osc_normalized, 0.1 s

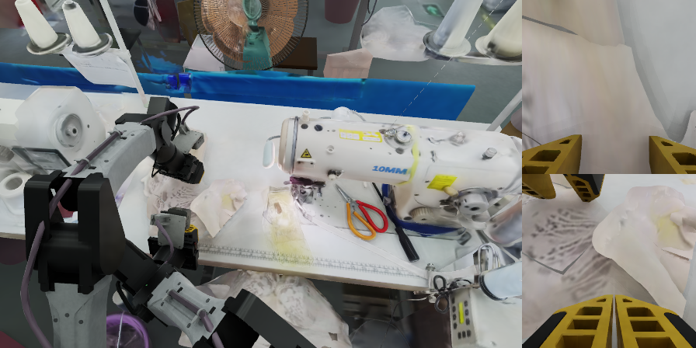R 376 196 41, 90 -8 -43, -7 -100 4, 0. L 530 242 39, 28 -13 -95, -25 -97 6, 42. Camera 94 -8 670, 59 7 -80, 13 -99 0

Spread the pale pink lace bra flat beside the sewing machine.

[0.002, 0.002, 0.000, 0.000, 0.000, 0.000, 1.00, 0.000, 0.000, 0.000, 0.001, 0.001, 0.004, 0.10]
